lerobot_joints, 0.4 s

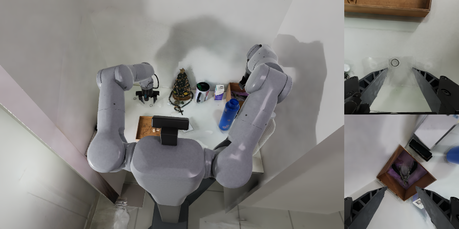R joints -140 69 90 -59 -81 -31 -48, 564 -386 176, 23 -8 -97, -62 75 -21, 64. L joints 160 81 -106 -61 -5 -49 -21, 527 186 12, 1 -1 -100, -11 99 -1, 59. Camera -249 -34 944, 59 5 -80, 9 -100 0
{"right_j1.pos": -140.3, "right_j2.pos": 68.7, "right_j3.pos": 89.6, "right_j4.pos": -59.5, "right_j5.pos": -81.4, "right_j6.pos": -30.9, "right_j7.pos": -47.9, "right_grip.pos": 77, "left_j1.pos": 159.6, "left_j2.pos": 81.1, "left_j3.pos": -106.0, "left_j4.pos": -61.0, "left_j5.pos": -4.8, "left_j6.pos": -48.6, "left_j7.pos": -21.1, "left_grip.pos": 72}

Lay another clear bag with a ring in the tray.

{"right_j1.pos": -140.3, "right_j2.pos": 68.7, "right_j3.pos": 89.6, "right_j4.pos": -59.5, "right_j5.pos": -81.4, "right_j6.pos": -30.9, "right_j7.pos": -47.9, "right_grip.pos": 78, "left_j1.pos": 158.4, "left_j2.pos": 80.8, "left_j3.pos": -105.8, "left_j4.pos": -62.7, "left_j5.pos": -5.0, "left_j6.pos": -48.4, "left_j7.pos": -21.5, "left_grip.pos": 69}
